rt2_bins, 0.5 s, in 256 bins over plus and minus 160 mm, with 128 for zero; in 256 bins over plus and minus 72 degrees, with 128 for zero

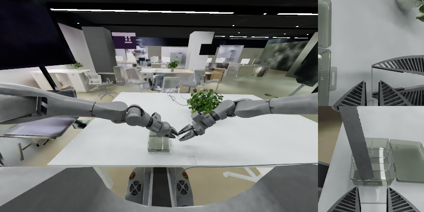R 188 -141 111, 3 71 -71, 100 -4 1, 44. L 177 -102 131, 24 -69 -68, -1 -71 71, 20. Base. Camera -240 24 601, 87 -2 -50, -2 -100 2

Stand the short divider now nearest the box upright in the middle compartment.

0 128 128 128 128 128 128 167 132 114 115 128 128 128 252 128 128 128
